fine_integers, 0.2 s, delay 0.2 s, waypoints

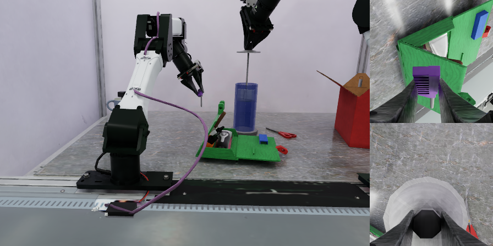R 421 -18 308, 72 28 -63, 37 -93 0, 22. L 406 143 151, -11 -57 -82, -14 -80 58, 17. Camera -551 157 300, 96 4 -26, 4 -100 0
42143,-1798,30840,-26547,-5099,-12627,2191,40592,14315,15087,25161,-2240,-801,1680

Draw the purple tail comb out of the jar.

42273,-1637,31192,-26454,-4939,-12854,0,40570,14319,15054,25213,-2124,-858,0
